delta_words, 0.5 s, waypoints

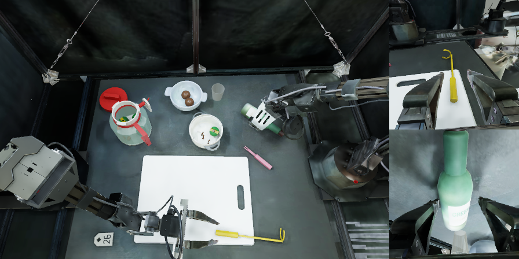R 217 781 431, -11 97 21, -64 9 -76, 62. L 47 722 43, 99 9 -11, -11 1 -99, 36. Camera 811, -1 90 44, 100 1 0

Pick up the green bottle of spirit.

R right 7 down 4 cw 1 tipright 1 close 42 L right 0 tipaway 0 open 1
